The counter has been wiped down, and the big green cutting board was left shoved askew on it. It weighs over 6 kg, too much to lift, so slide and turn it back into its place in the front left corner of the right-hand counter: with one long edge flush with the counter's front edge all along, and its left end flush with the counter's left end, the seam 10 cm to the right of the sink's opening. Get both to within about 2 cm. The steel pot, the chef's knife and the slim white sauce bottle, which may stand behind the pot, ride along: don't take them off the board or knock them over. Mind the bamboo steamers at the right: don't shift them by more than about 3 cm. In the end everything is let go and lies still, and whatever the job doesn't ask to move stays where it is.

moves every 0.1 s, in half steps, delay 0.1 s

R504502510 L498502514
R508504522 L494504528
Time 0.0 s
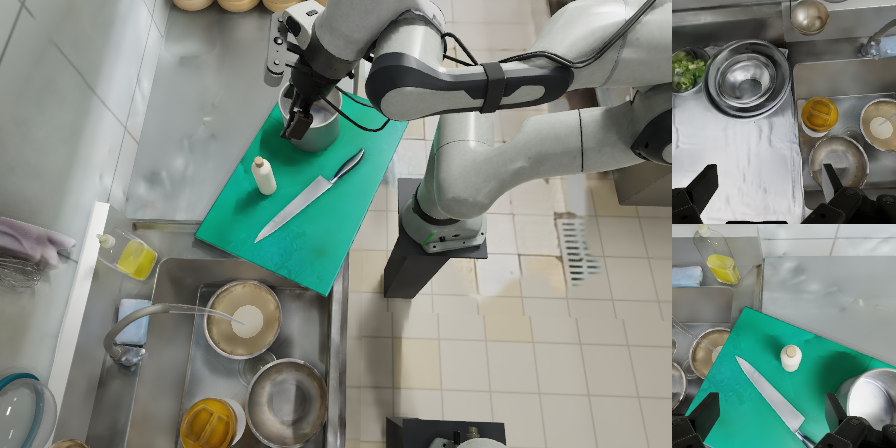C569 R473674372455589501502500600088e621624349 L464671190453588501507503600088e615624199

R521508550498504500500 L487512566500502498500
R535514578498506498500 L483520600
R557520607496516496500 L476532642502508496500
R575526619492524494500 L474540664502512494500
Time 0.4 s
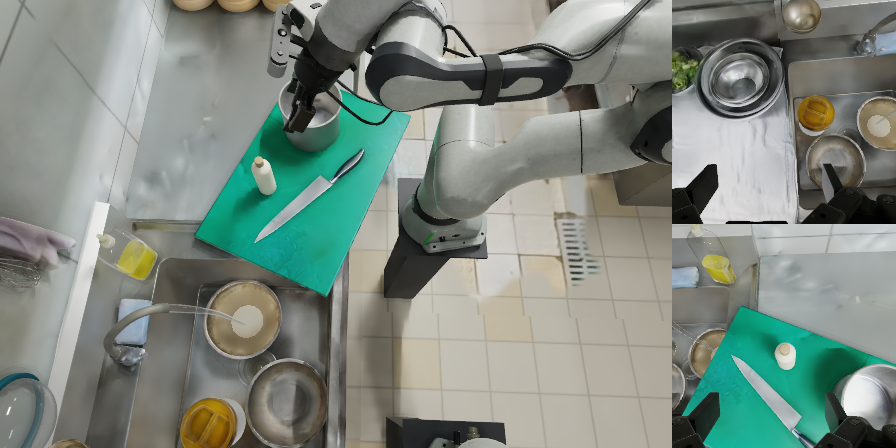C569 R474675376455589500503502600088e621624349 L463672195454589500508504600088e615624199

R593532619488534492500 L476550676504518490500
R603536615484542492500 L478558680504522486500
R613540605480552490500 L482564682504526482500
R617546597478558490500 L484564682504530478500
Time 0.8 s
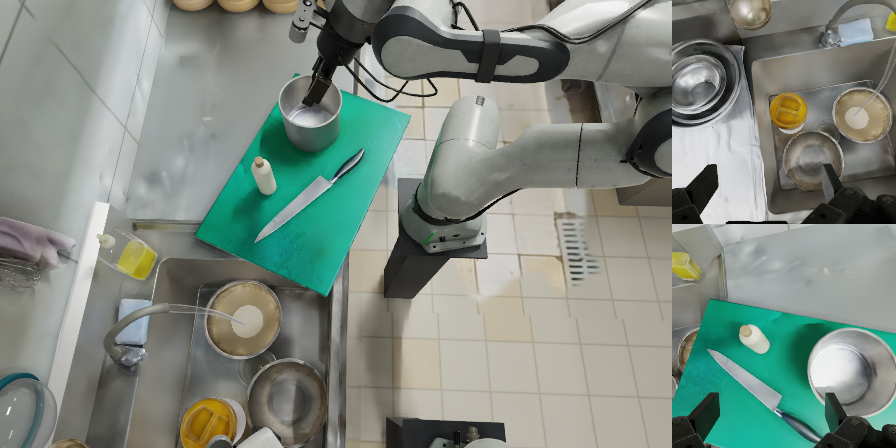C569 R486681396459591499522510597088e620625341 L461681222458591504518504598088e607617195

R621554585474566488500 L486566684506532476500
R621560577472572486500 L488568684506534474500
R621572567468576484500 L490574682506536474500
R619580561466578482500 L494580682504538472500
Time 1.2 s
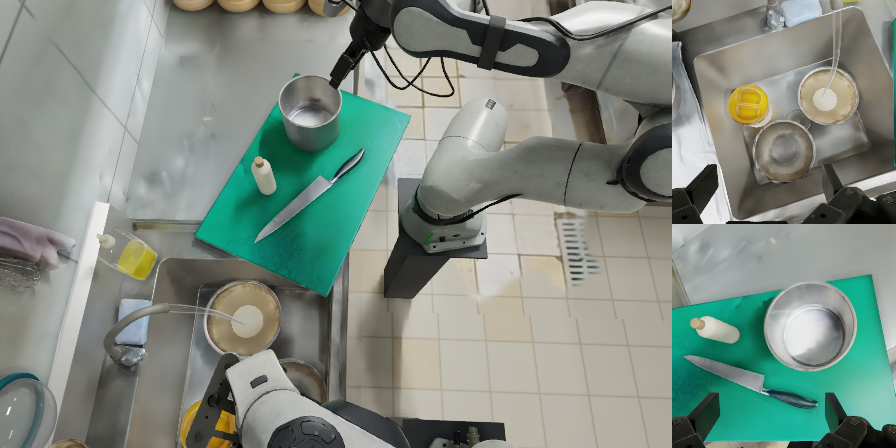C569 R503688409464593499552522582088e617625330 L462692247469594510535501594088e591606194

R615594555464578480500 L496586680504540472500
R613604551464578478500 L498592678504542472500
R607618545464578476500 L500598674504542472500
R602626541464576478500 L502602672504540474500
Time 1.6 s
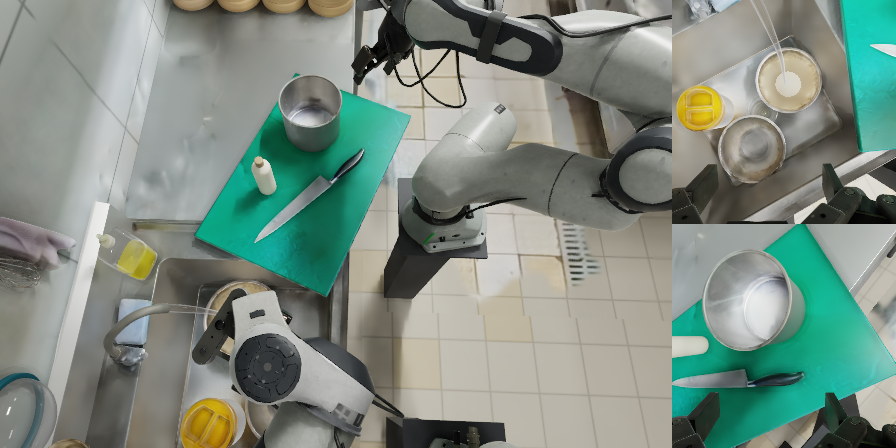C569 R519700416469595494581530551088e609622323 L463705270484598515552496585088e569598200

R590636535466572478500 L504608668506538474500
R584644529468568480500 L506612666506536476500
R572650521472560480500 L508620658506532478500
R566654515474554480500 L508624652506528480500
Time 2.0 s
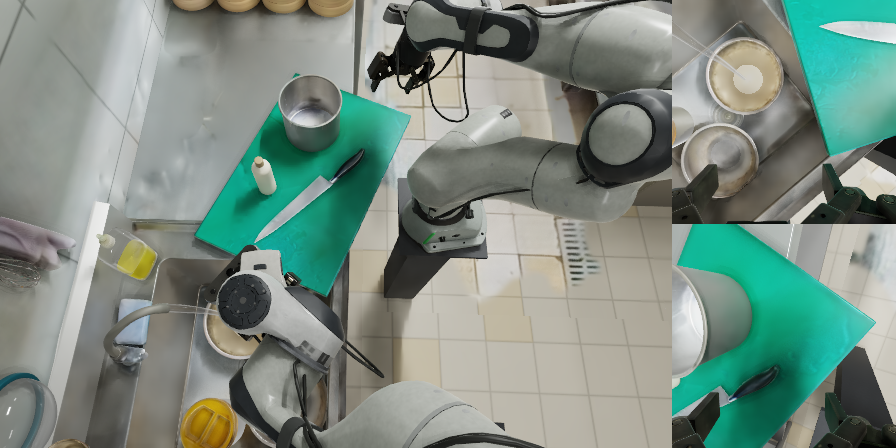C569 R531719420472595488595529514088e598612326 L466722292498599517566489574088e545598211

R554650507478544482500 L506626636504522484500
R546644503482536484500 L505626622504518488500
R532626498486526488500 L499614598502514494500
R518610496490518492500 L497602582502510496500
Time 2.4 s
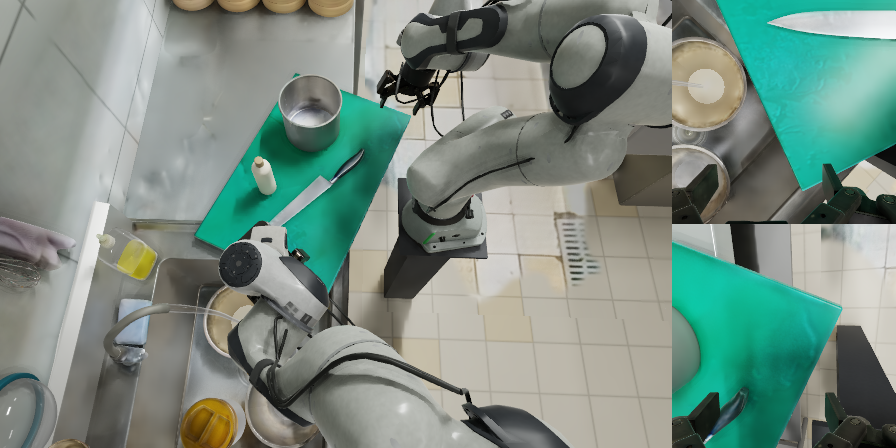C569 R539739421475596485597524491088e588603341 L469741310509598518572481566088e526606223

R510584498492508494500 L493572558500506500500
R508562500496502496500 L489548542
R506538502 L488522526
R504518506 L486504516
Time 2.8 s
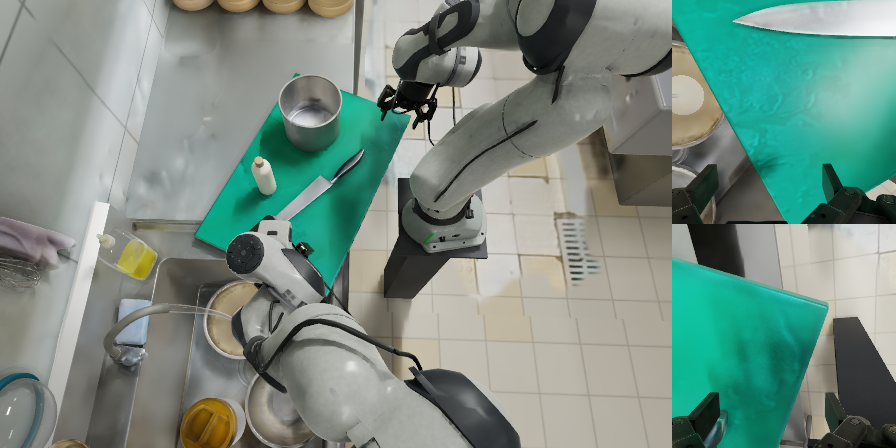C569 R540751420476596483597521484088e580599355 L471754317512598518574479563088e516613231

R502506508 L486494512
R498502510 L488492508
R498500510 L490492508
R498500510 L494494506
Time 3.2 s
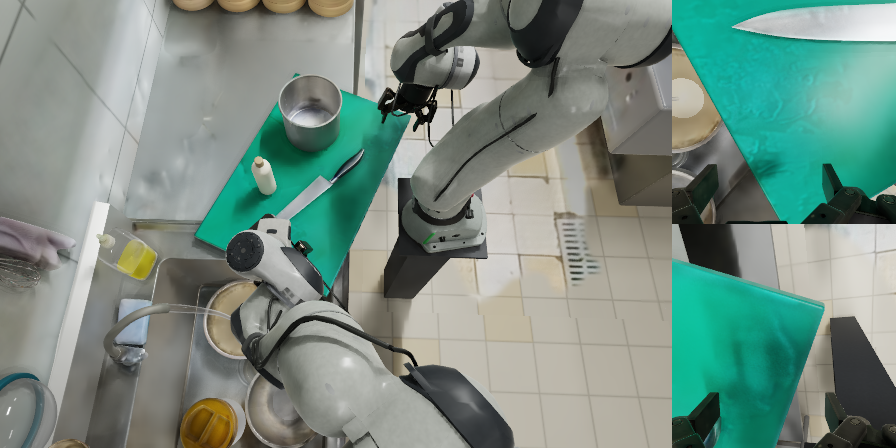C569 R541753419478596482597520484088e578599358 L470754319512598518574479563088e515614232

R500502508 L496496504
R500502506
R502504504
R502504502
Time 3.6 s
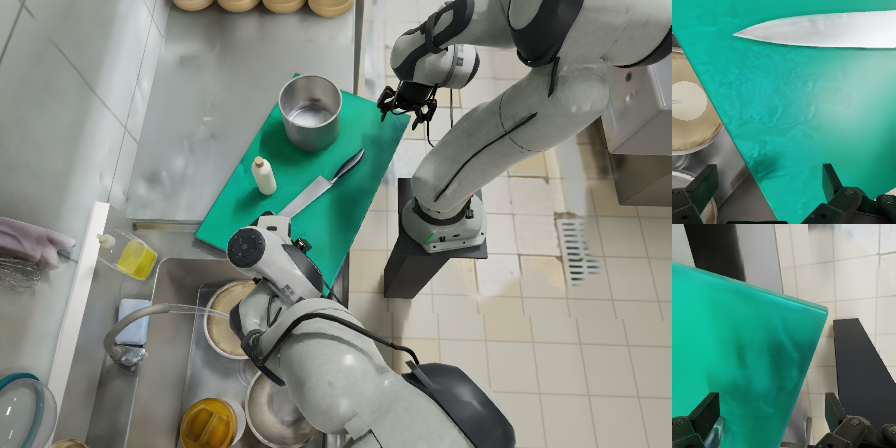C569 R540753420476596483596521484088e578599359 L469754320510598518575480564088e515614232

R504504500
hold
hold
hold
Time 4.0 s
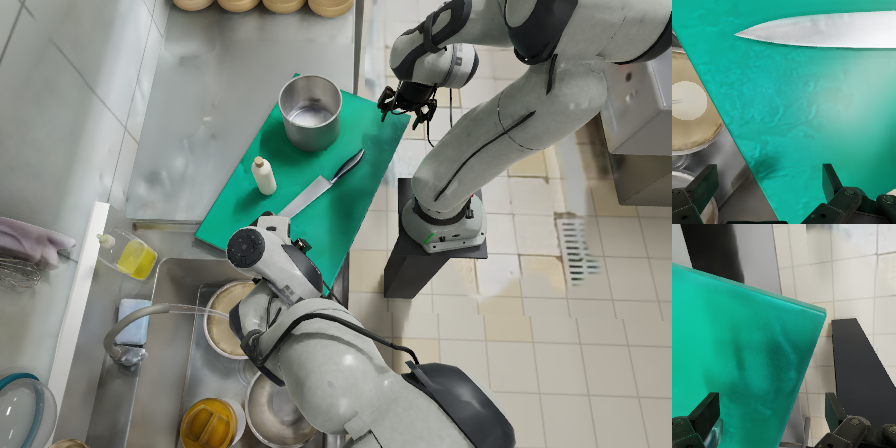C569 R541753420477596483597520485088e577599360 L469754319510598518575480564088e515614232

hold
hold
R498506500 L504508498
R496514502 L506518500
R496530502 L510532500
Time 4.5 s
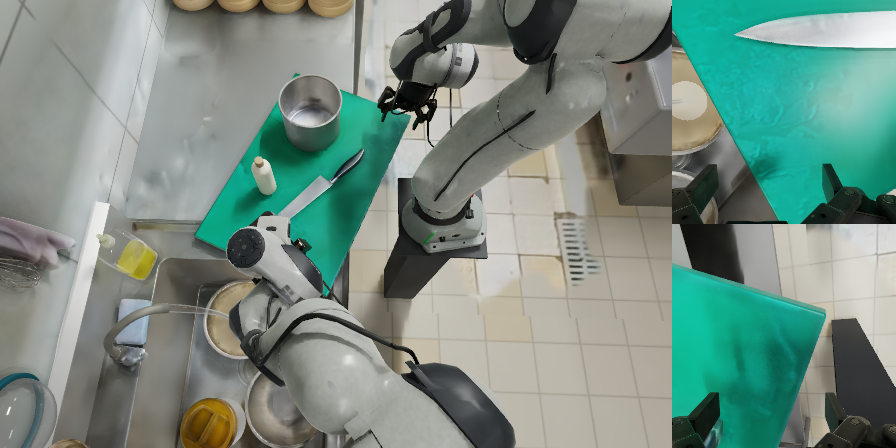C569 R540753421477596483597521484088e577599361 L469754319510598518575480564088e515615232

R498544500 L512548502500498500500
R502552500 L512556502
R506552500498496492500 L510558502
R510546504498496490500 L508552504
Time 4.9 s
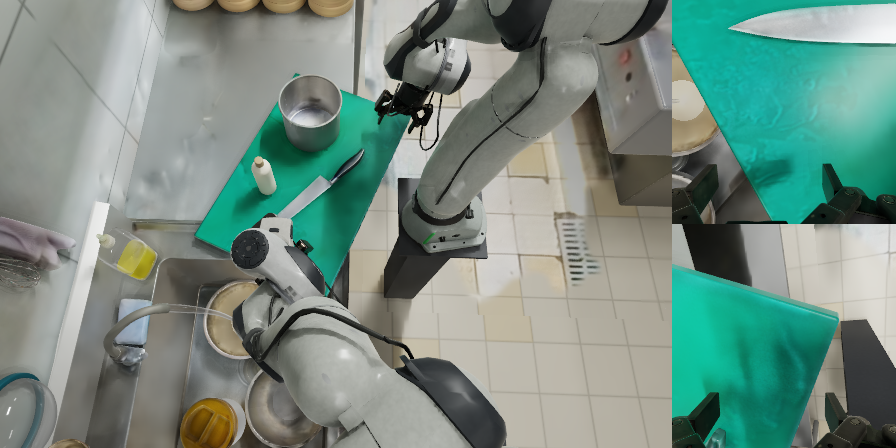C569 R538757421473595484596524483088e573599366 L470757320510598518574481564088e514616234

R510538506498496490500 L506542504
R508528506498496492500 L504530508
R506522504498496494500 L502524510
R500516498 L502518512
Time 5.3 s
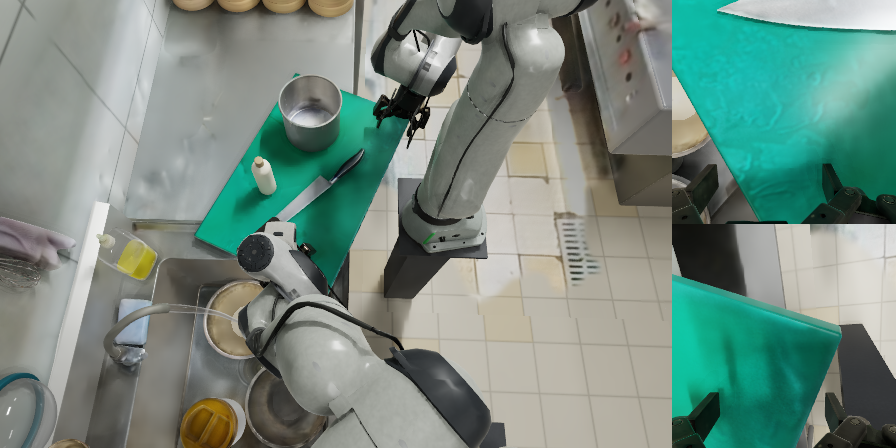C569 R539763422476596485597521485088e556599374 L471764320510598518574481564088e511619236

R492512494 L500518514
R488508492494500502500 L498514514
R488506490494500502500 L498512512
R490504488494500502500 L496512510
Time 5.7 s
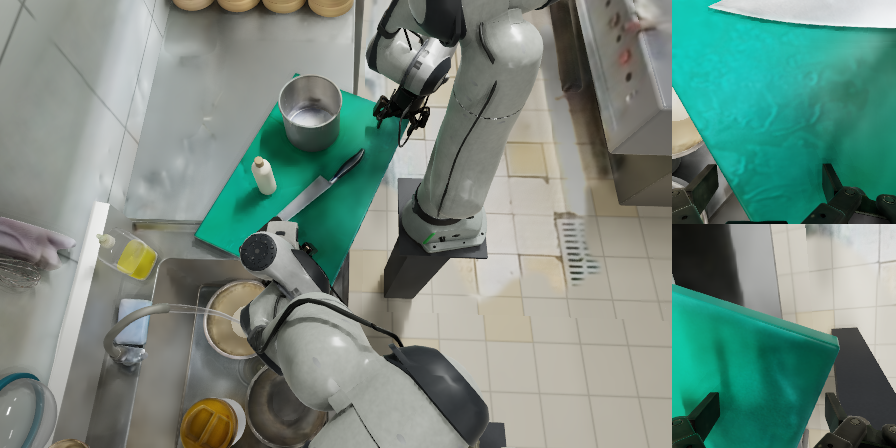C569 R539765423478596485597520486088e548600376 L472765321510598518574481564088e511620237

R492502488494500502500 L496510508
R492500486494500504500 L496510506
R492500486494502504500 L496510506
R494500490494502502500 L496510506
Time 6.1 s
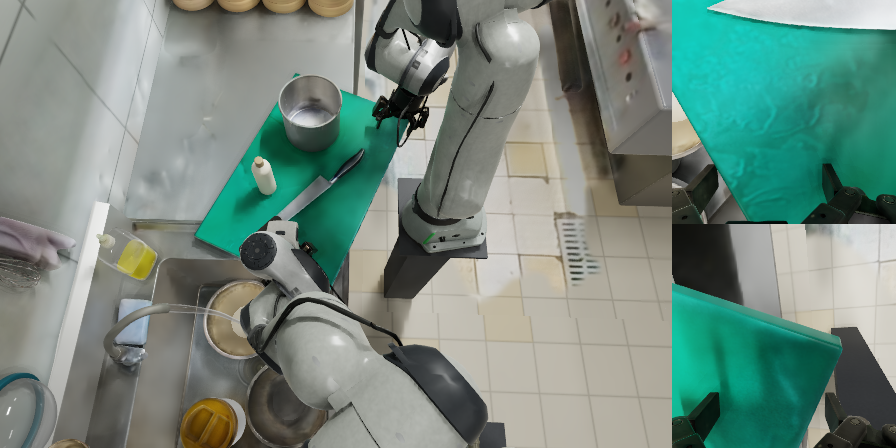C569 R538765423478596484597519486088e547601376 L472765321510598518574481564088e511620237

R496500494 L498508504
L498504504
L500504500
L502504500
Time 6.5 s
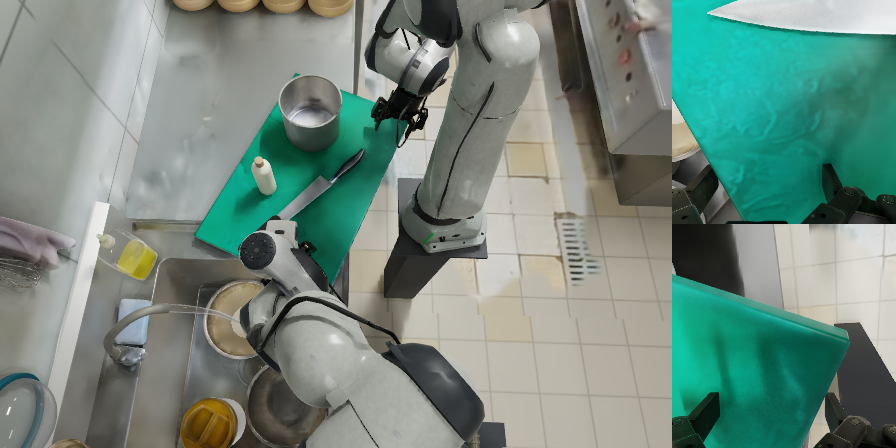C569 R537765422477596483597520486088e547601376 L471766322510598518574481564088e510621238

L502504498
L502504498
L502504498
L502504498
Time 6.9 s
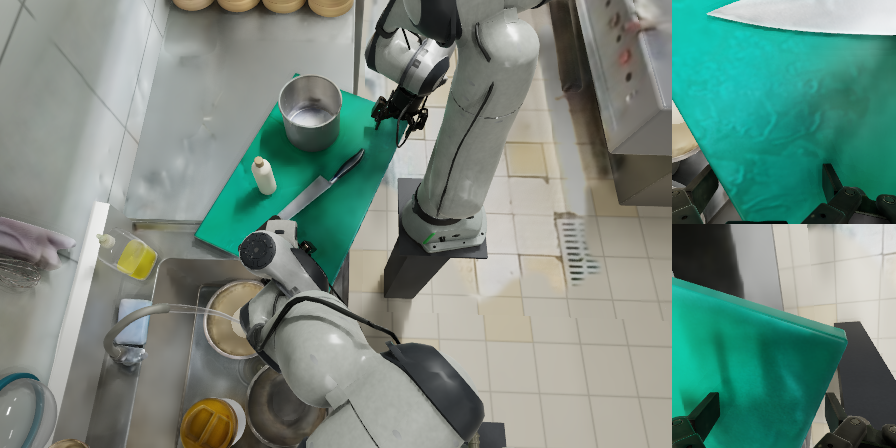C569 R538765422477596482597520485088e547601376 L471766322510598518574481564088e510621238

L502504498
R494504502 L504506506
R488508504500498502500 L506508516502500498500
R482510506 L508508526504502500500
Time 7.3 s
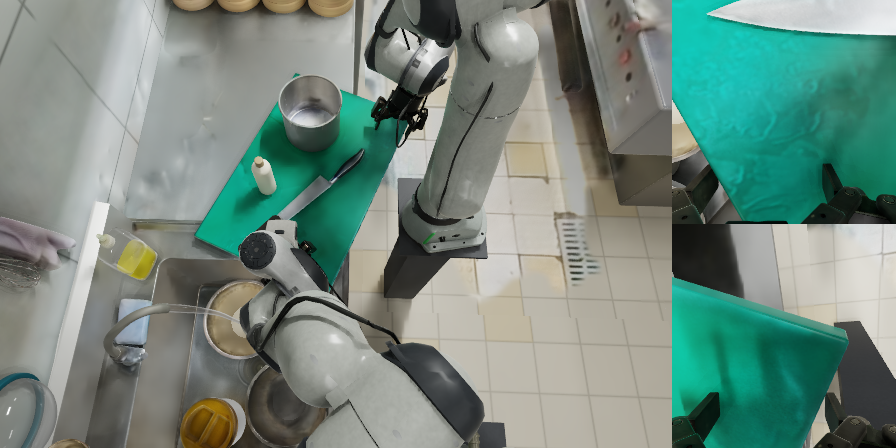C569 R537766422477596482597520484088e546601377 L471766322510598518574481564088e510621238

R482510508502498504500 L508512532506502500500
R480508510504496506500 L512506540508504500500
R500500500500500500500 L500500500500500500500
hold
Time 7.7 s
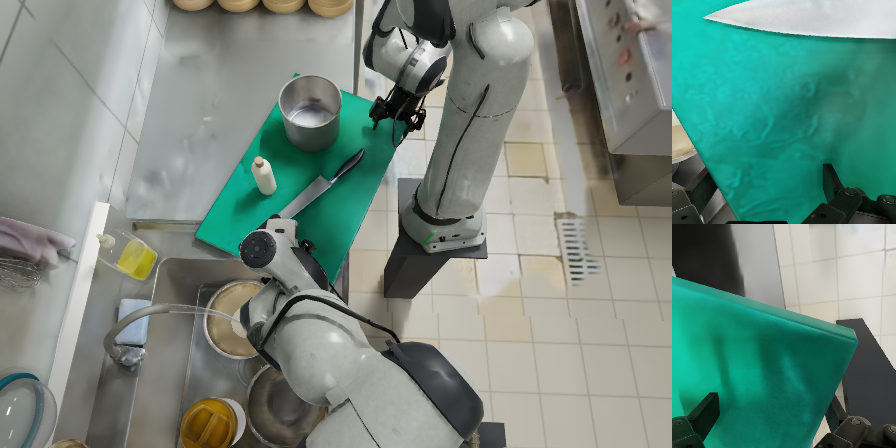C569 R536766422476595481596521483088e545601377 L471766323510598518574480564088e510621238

R500498500 L500498500
R500496498 L500496498
R502494498 L502494498
R502492498 L502492496
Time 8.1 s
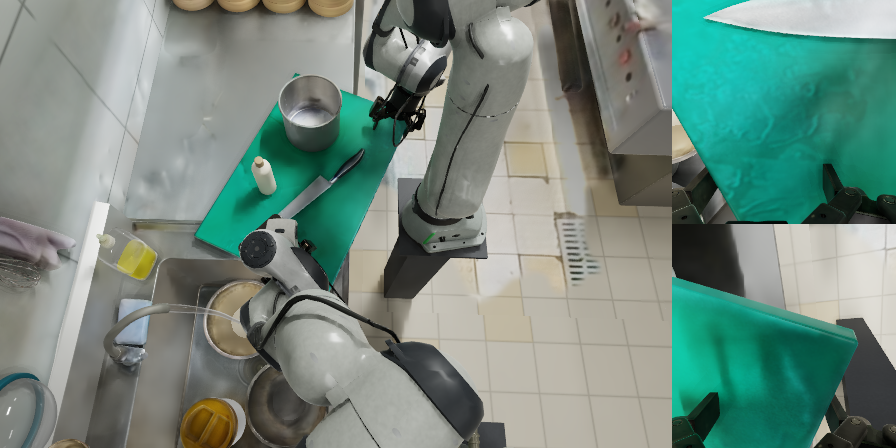C569 R536766422477595481596520483088e545601377 L471766323510598518574480564088e510621238

R502492496 L502492496
R500490496 L502490494
R498488496 L502488494
R494488494 L502486494
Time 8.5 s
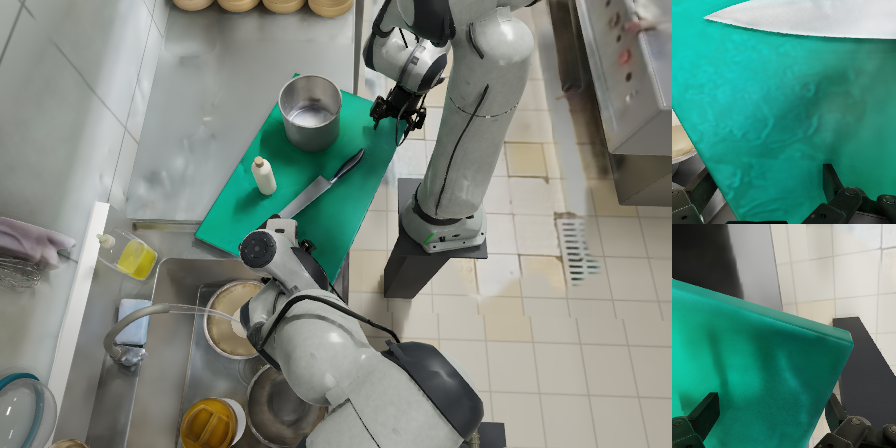C569 R537766422478596480597518484088e545601377 L471766323510598518574480564088e510621238

R492490494504502504500 L504484492
R486488494504502506500 L504482492
R486488494504500506500 L504480490
R484488494504500506500 L504480490
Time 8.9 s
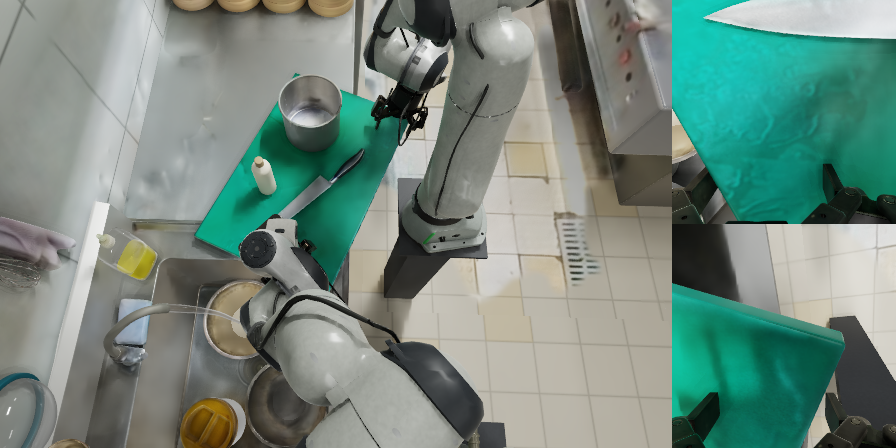C569 R538766422480596479597517483088e545601377 L471766323510598518574480564088e510621238

R484488494504500506500 L504480490
R482488494506500508500 L504480490
R482488494506500508500 L504480490
R480490494508500510500 L504480490
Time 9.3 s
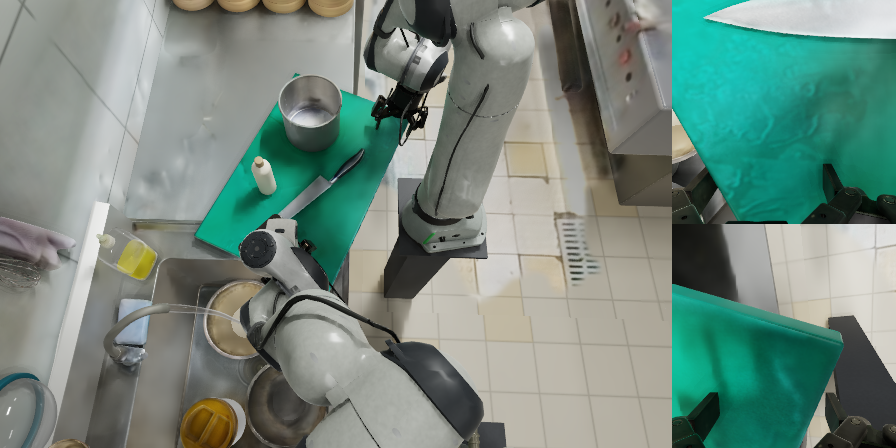C569 R538766422480596479597517483088e546601377 L471766323510598518574480564088e510621238

R476492494510498512500 L504480490
R474494494510498512500 L508486492
R474496498510498512500 L510492494500502498500
R474494504510498512500 L512490504
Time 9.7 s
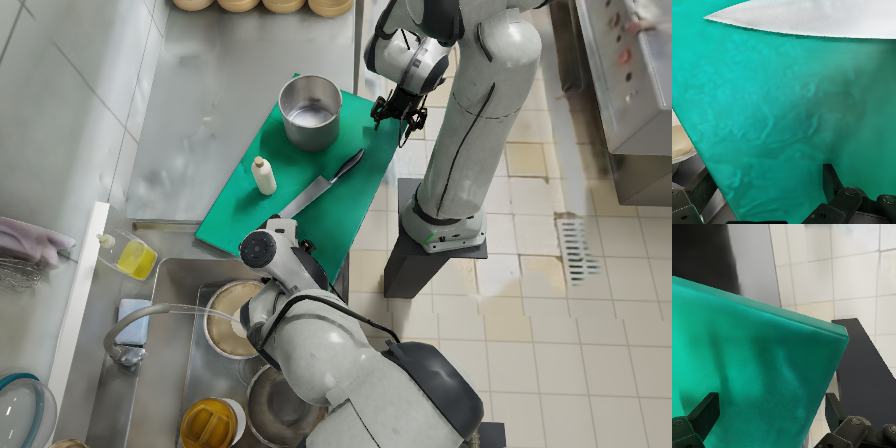C569 R537765421478596481597519484088e548600376 L471766323510598518574480564088e510621238

R472492508508498510500 L514488514504504498500
R468490510506498510500 L516486524506504498500
R464488512506498512500 L518484536508506498500
R460488518506498512500 L521482546510506500500
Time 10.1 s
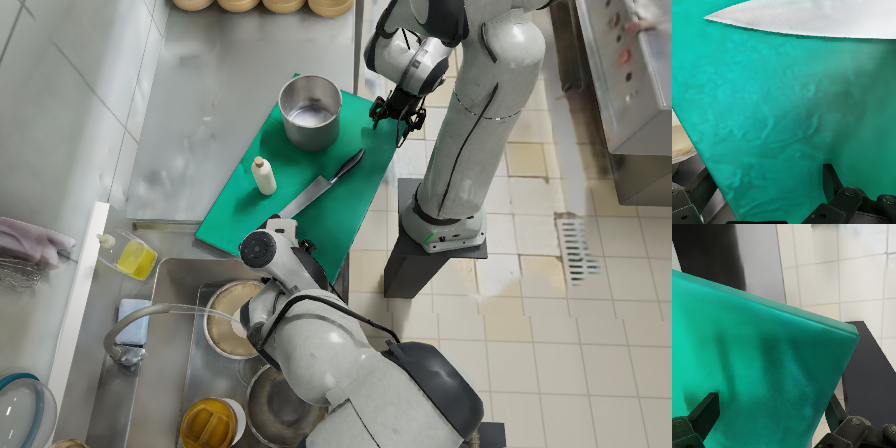C569 R536765422476596482597521485088e549600376 L471766323510598518574480564088e510621238

R452486523506498514500 L523482558512504500500
R448486533508494512500 L525482564512502500500
R443486545508492512500 L527480572512500500500
R437486555510490512500 L529480580514498500500
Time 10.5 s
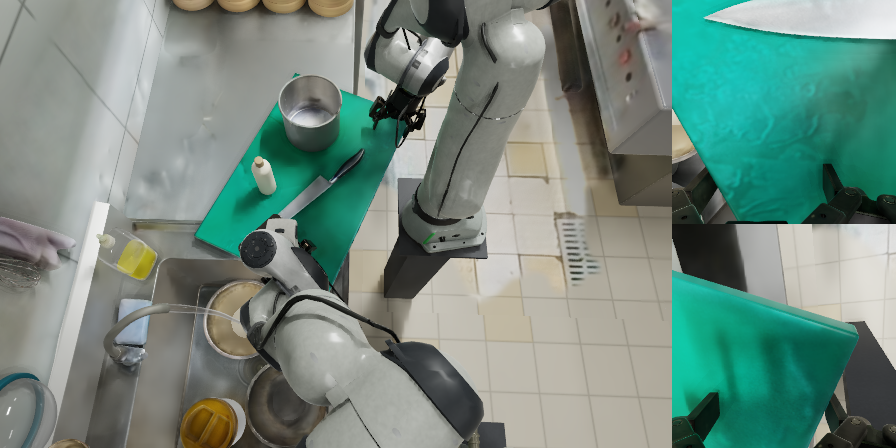C569 R536765422475595483596522484088e549600376 L471766323510598519574480565088e510621238

R433486567510488510500 L531480586514498502500
R431490571508488508500 L531482590514498502500
R500500500500500500500 L500500500500500500500
R500500500 L500500500
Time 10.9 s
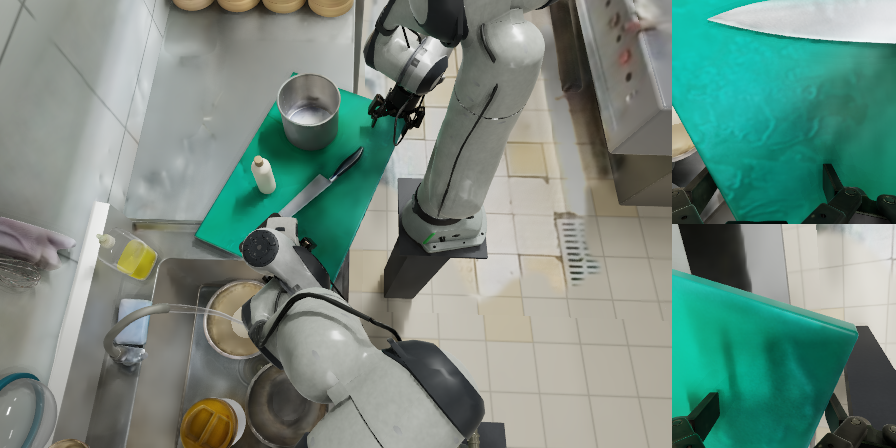C569 R535764423475595484596523486088e548600376 L471766324509598519572480567088e511621239

R502500492 L498498496
R500500498 L500498494
R496498500 L500496494
R494498502 L500494492
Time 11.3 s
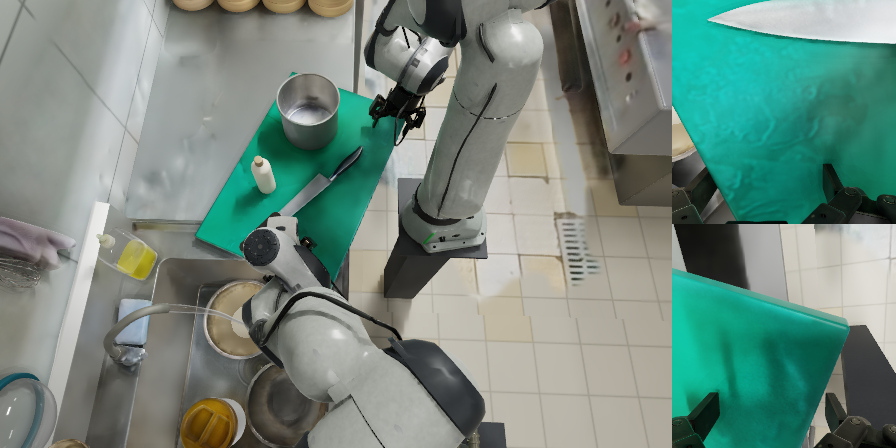C569 R535765423475596484596523485088e548600376 L472766325509598519571480567088e511621239

R494498502 L500492492
R494498502 L502490492
R494498502 L502488490
R496498502 L502488490
R496498502 L502486488
R496498502 L502484488
R498498502 L504482486
R498498502 L504480486
R496500502500498500500 L504480486
R496504502500498498500 L504478486500504498500
R494506502498496496500 L508482488500506498500
R494508502498496496500 L510484490500508496500
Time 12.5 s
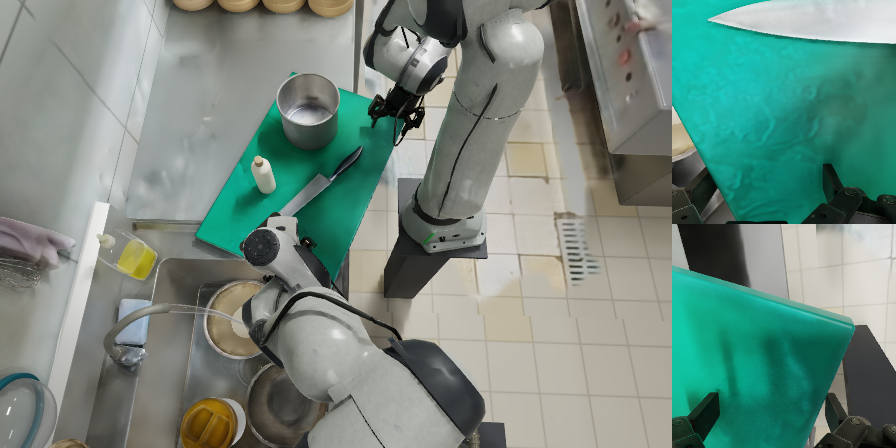C569 R535764423475595484596523486088e548600376 L472766325509598519571480567088e511621239

R488506506 L512480500502508498500
R484504508498498500500 L514476510504508498500
R478500512500498502500 L518472522506510498500
R470496514 L520468534508510498500
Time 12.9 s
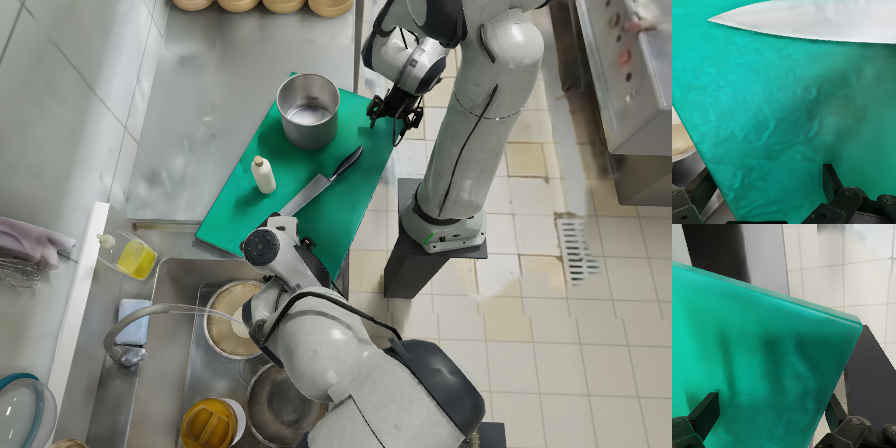C569 R534764423475595484596523487088e548600376 L472766325509598519572480567088e511621239

R462492520500496506500 L523464546510510498500
R454488527502496506500 L525460558512510500500
R450488537502494506500 L527458566514508500500
R445488549504492506500 L529458574514506500500
R441488557504490506500 L531456580514504500500
R439492561504490506500 L529456584514500500500
R441500559504488504500 L529460586514498502500
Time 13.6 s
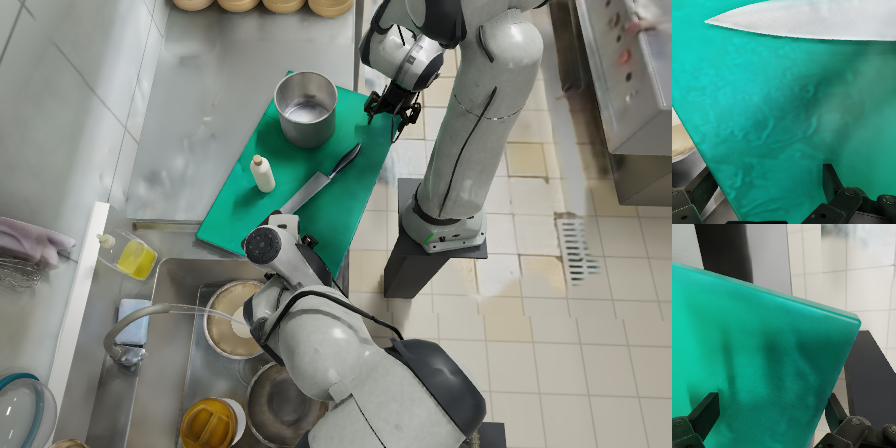C569 R531763427475596485597524489088e547600376 L473765326509598520572480567088e511621239

R445504559502488504500 L527460588514498502500
R447504557502488504500 L525464590514498502500
R441506565504486504500e412530521 L527464594514498502500
R437508573504484504500 L527466600516498504500
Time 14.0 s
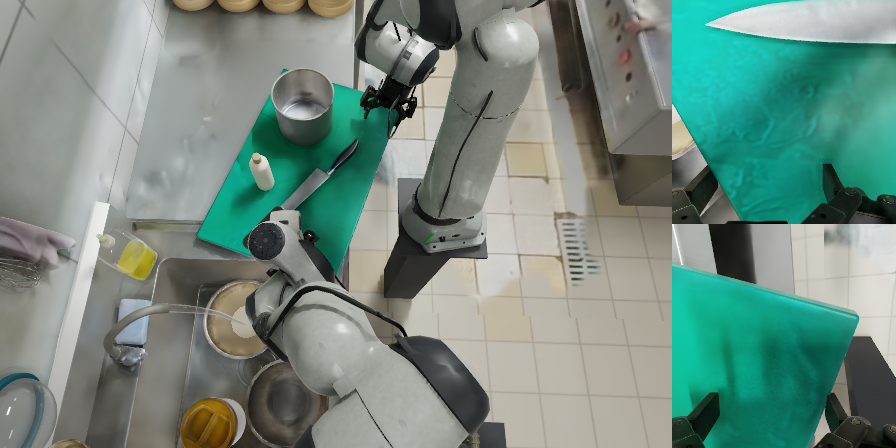C569 R529762430475596487597524490088e545601376 L473765328508598520569480569088e512621240

R441514569504482502500 L527470602516496504500
R445518561504484502500 L523474600516496504500
R445516561504484504500e414538527 L521474604516494504500e512516530
R439516571504482504500 L523468612518494506500e516516534
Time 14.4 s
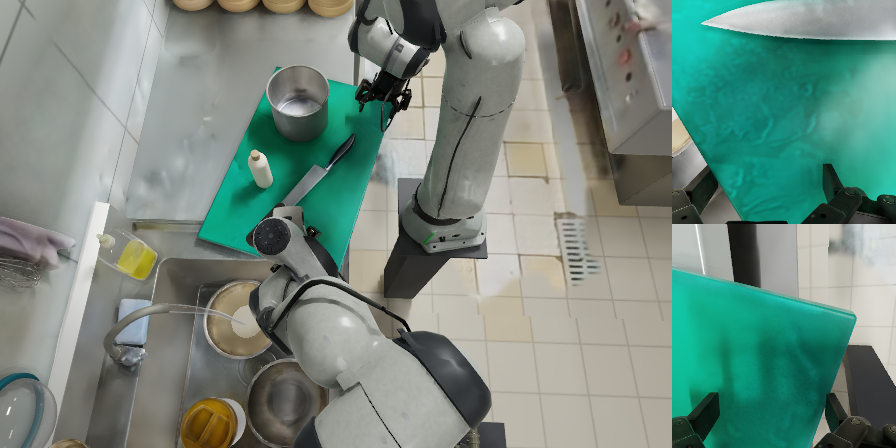C569 R526762436476596488597524493088e540602377 L475765331507598521568480571088e513622242

R429514581506480504500e404544533 L525466618518492506500e520516536
R425518587506478504500e396550537 L527464624518492506500
R431524579504480502500 L527468620518496504500
R459536560502484496500 L523472616518498504500
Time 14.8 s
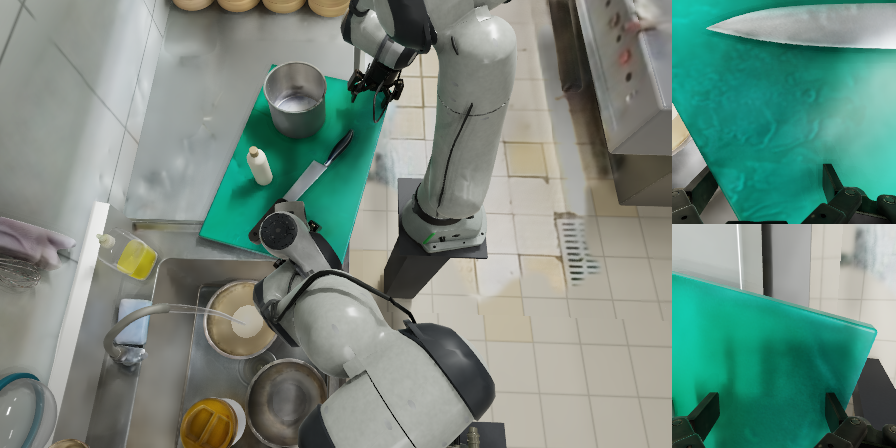C569 R518760445473596491596527499088e536604378 L475765335504598522563481575088e514623244

R481542546500486494500 L523472620518498504500e510524534
R490542540500488496500 L522470626520498504500
R488538540500488498500 L526468634520498504500e514526538
R484536540500490500500 L526468640522498504500
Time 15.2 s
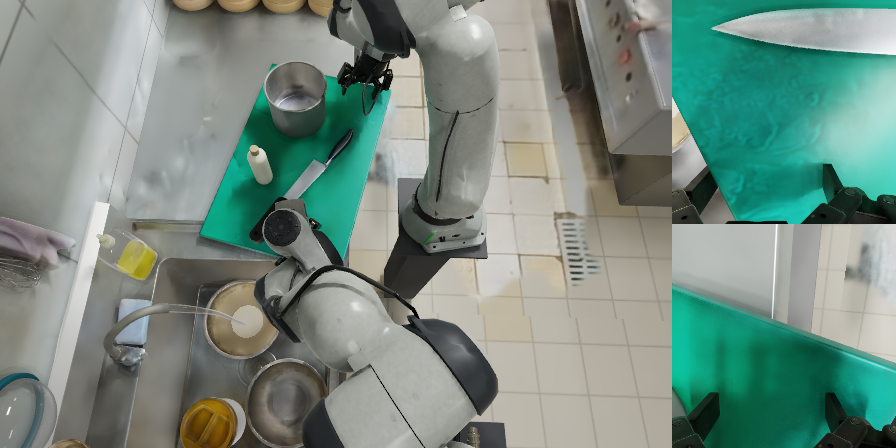C569 R513761451475597492597525505088e529607380 L475766336502598521560482578088e515623246

R488534530500492500500 L528470638522502504500e512528540
R492536518498492500500 L526464636522502504500
R498536508496494500500 L528460636522506504500e512522534
R500536504496494500500 L528458634522506504500
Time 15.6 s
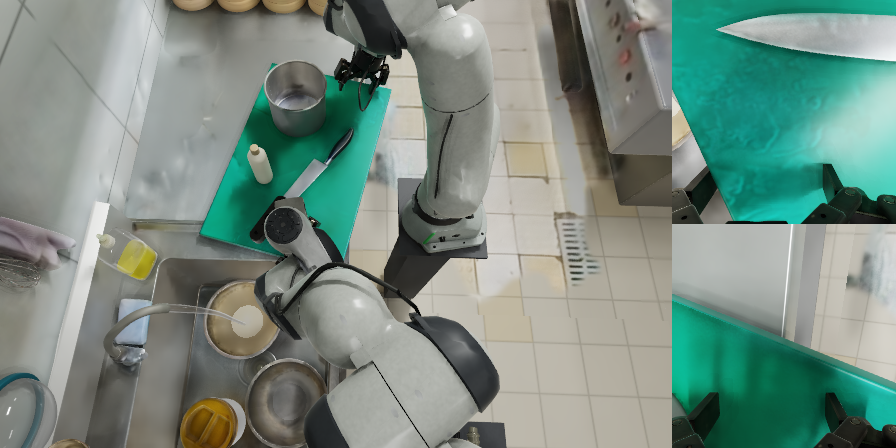C569 R511761455475597493597525507088e526609382 L475766336501598521558482579088e516623246

R502536504496496500500 L530452636522506504500e514518530
R502536504496496500500 L528452634522506504500
R498538512498494498500 L530452636522506504500
R504532508498494496500 L530446638522506504500e516516530
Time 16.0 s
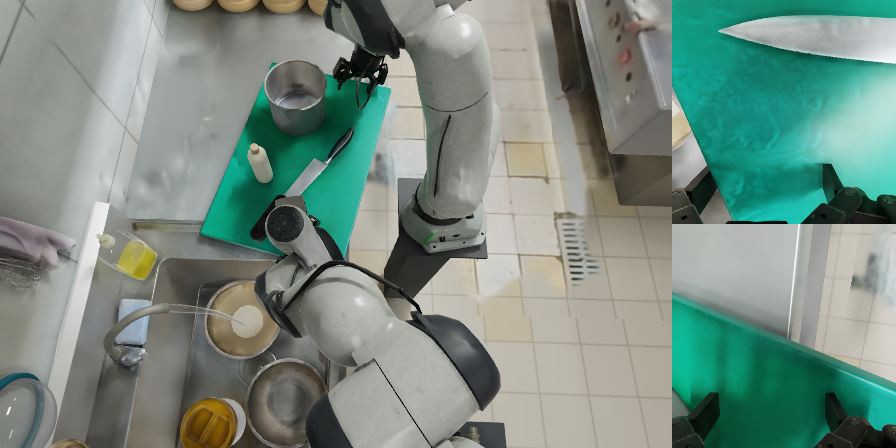C569 R510761456473596493596527507088e526609382 L475766337501598521557483580088e516624247

R508528504498494494500 L530444636522506504500
R510530500496494492500e470522514 L530448632522508502500e514516526
R510532498496494492500 L530444632524508502500e514512524
R512530498496496492500 L528442630522508502500
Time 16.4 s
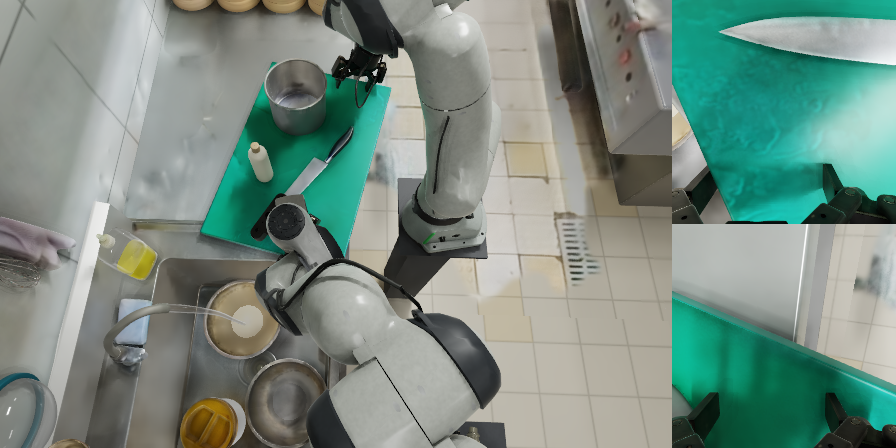C569 R509761458473596493596528508088e525610383 L475765338500598521557483580088e516624248

R516532494496496492500 L528446626524506502500
R508532502498494494500 L528450630524504502500
R502530510498492494500 L526454632524502502500
R504528510498494494500 L526458628524502502500
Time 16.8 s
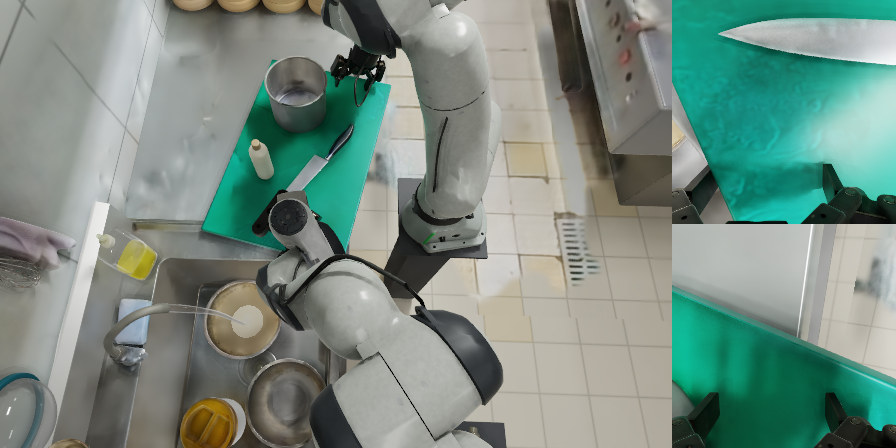C569 R508761459473596493596528509088e524610384 L475765340499598521557483580088e517624249

R500528514500494494500 L526454634524500502500e512522530
R506530508498494492500 L526452636524500502500e512520528
R508524504498496494500 L526452634524502502500
R512526500498496494500 L528450632524504502500e510518524
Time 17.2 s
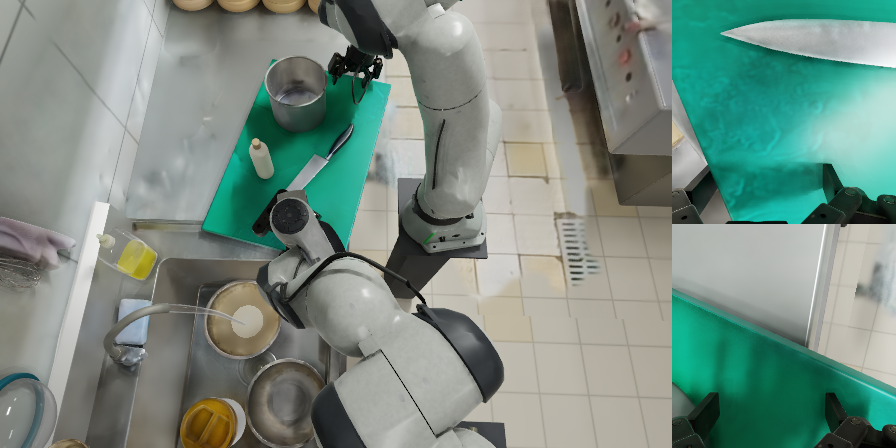C569 R506761461473596494595528511088e523611384 L475765340499598521556483581088e517625249

R514526496498496494500 L526450630524504502500
R514526494498496494500 L528442630524506502500e512514522
R514522494498496494500 L528442630524506502500
R510522500498496494500 L528444632524506502500
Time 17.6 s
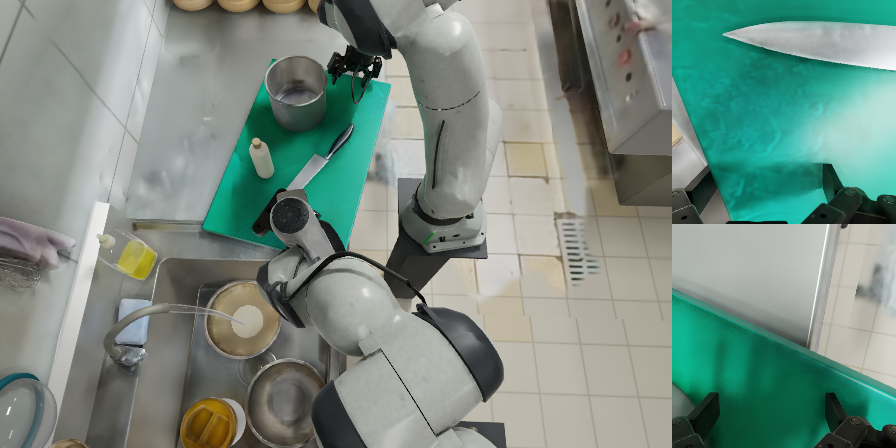C569 R506761461473596494595527512088e523612384 L475765341499598521555483582088e518625249

R506522506498496494500 L528446630524504502500
R506524506498496494500 L527450624524504502500
R504524508498494494500 L525450622522502502500
R504526510498494494500 L525452618522502502500
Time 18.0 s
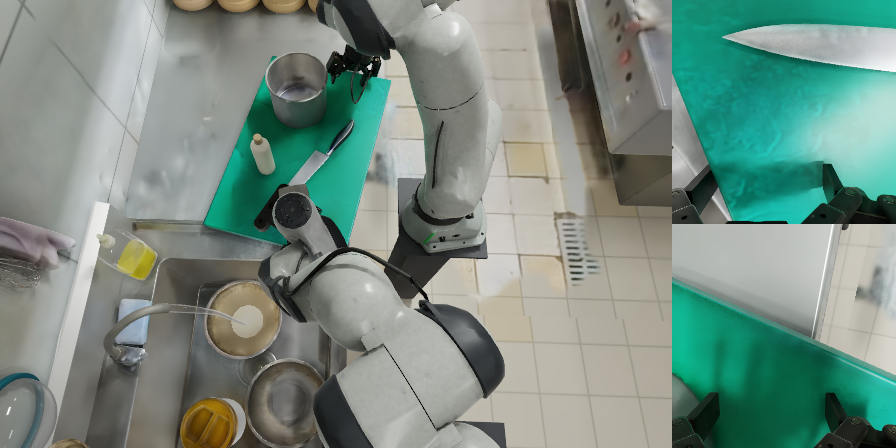C569 R505761462473596494595527513088e522612385 L475765344498598522555483582088e518626251

R502526512500494494500 L523452618522502502500
R504528508498496494500 L523456614522504502500
R506528506498496496500e478522516 L523460614522504502500
R506532506498496494500 L523460614522504500500
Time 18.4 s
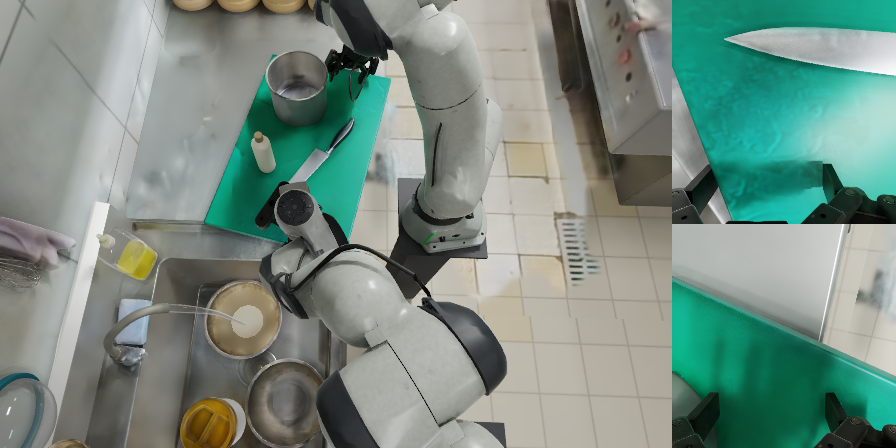C569 R504761464473596495595527514088e521613385 L476764346497597522554483582088e519626252

R510530504498496494500 L523460612522504500500
R512532500498496494500e476522514 L523458610522504500500
R512534500498496494500 L523460610522504500500
R514532500498496494500 L523462608522504500500
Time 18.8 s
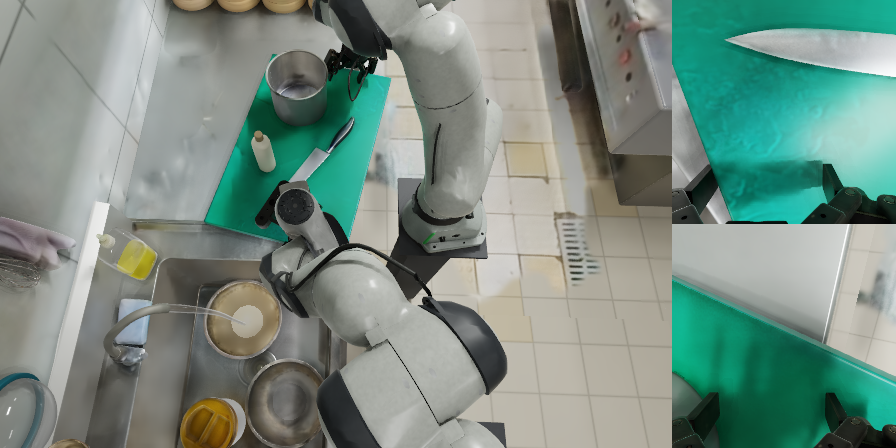C569 R503761465473596495595527514088e521613385 L475764346497597523554483583088e519626252

R514528498498496494500 L525460608522506500500
R514528498498498494500 L525460608522506500500
R514528496498498494500 L525458608522506500500
R514524496498498494500 L525456608522506500500
R514520496498498494500 L525454608522506500500
R514516496498498494500 L525452608522506500500
R514512496498498494500e480518512 L525450608522506500500
R514510496498498494500e480518512 L525448608522506500500
R506484500498498498500 L523452586518510498500
R496460502500500502500 L521454564514514496500
R516454492 L519456542510518496500
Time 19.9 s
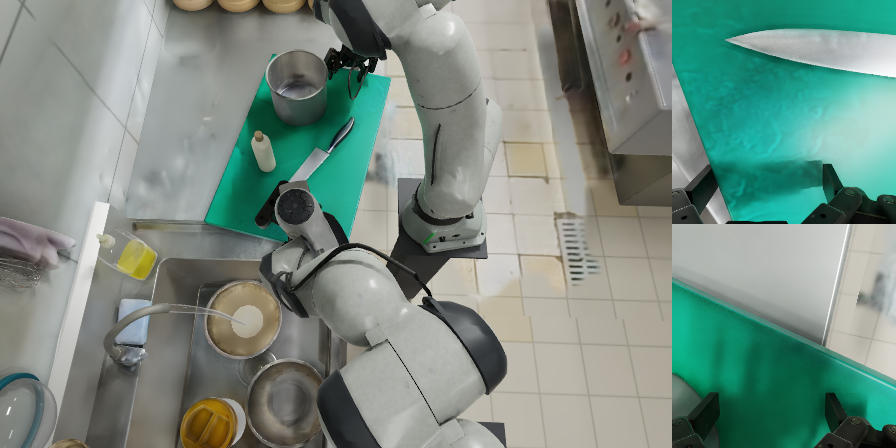C569 R503760466473596495595527514088e521613386 L475764346497597523553483583088e519626252

R540454476498502500500 L518460522508520494500
R575460451492508500500 L514462504504520492500
R601466427486512502500 L512464486502520490500
R615480411482516504500 L512464488502514492500
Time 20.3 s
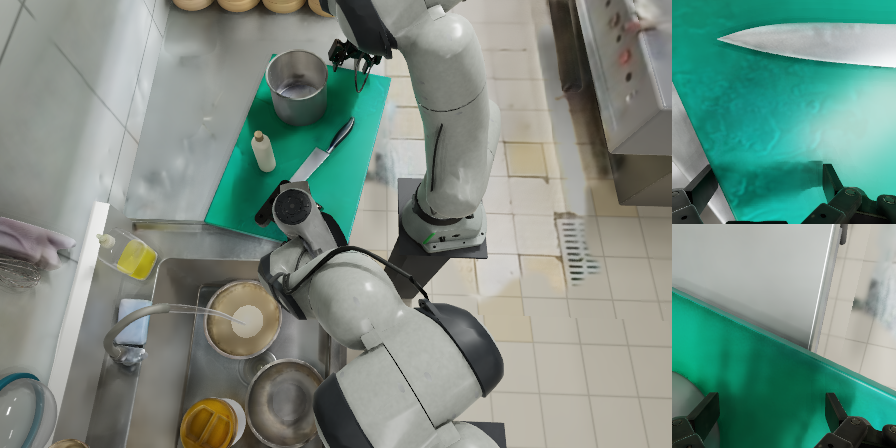C569 R509754468473596497595527513088e525610383 L476764346499597522559483579088e518626251

R615490403482516506500 L510464490502510492500
R593510411486512506500 L510466490500506492500
R571526423488508506500 L512466490500504494500
R539542442492502504500 L512466492500504494500
